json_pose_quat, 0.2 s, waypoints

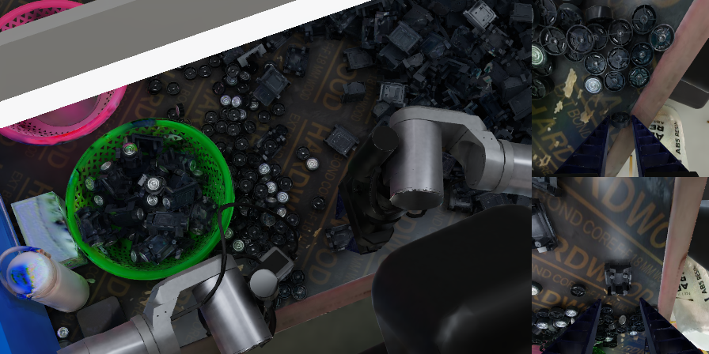R 269 -72 57, -4 19 -98, -99 15 6, 50. L 218 133 18, 4 -9 -99, -92 -39 -1, 30. Camera 100 142 1211, 25 -11 -96, -41 -91 0
{"right": {"position": [0.269, -0.072, 0.057], "rotation": [0.047, -0.648, 0.756, 0.083], "gripper": 0.050}, "left": {"position": [0.218, 0.133, 0.018], "rotation": [0.026, 0.832, -0.552, 0.044], "gripper": 0.030}}

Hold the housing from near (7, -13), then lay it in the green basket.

{"right": {"rotation": [0.047, -0.649, 0.755, 0.083], "gripper": 0.051}, "left": {"position": [0.216, 0.133, 0.018], "rotation": [0.033, 0.833, -0.551, 0.050], "gripper": 0.029}}
